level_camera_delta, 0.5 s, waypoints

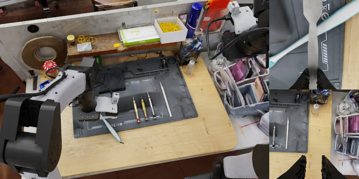R 258 502 446, -10 88 47, 98 -1 21, 21. L -146 767 375, 3 100 -2, 7 -2 -100, 12. Camera 813, 0 84 54, 100 0 0

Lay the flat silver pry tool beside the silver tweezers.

R500500500500500500501 L500484497501500500493
